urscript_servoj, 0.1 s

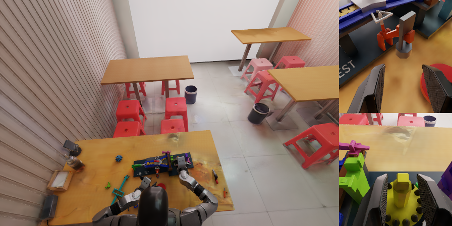R joints -32 -47 36 -14 66 17 -42, 378 -130 89, 93 8 -36, 8 -100 -1, 30. L joints -17 65 -40 -42 -60 24 22, 248 54 65, 67 -55 -50, -63 -77 0, 41. Camera -74 -67 1085, 67 -2 -74, -6 -100 -3
servoj([-0.5644, -0.8171, 0.6337, -0.2513, 1.1446, 0.2928, -0.7264]) # right
rq_move(161) # right
servoj([-0.3007, 1.1427, -0.7031, -0.7327, -1.0388, 0.4231, 0.3755]) # left
rq_move(128) # left

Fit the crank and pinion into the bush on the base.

servoj([-0.5123, -0.8592, 0.6203, -0.3527, 1.1616, 0.2936, -0.7788]) # right
rq_move(159) # right
rq_move(129) # left
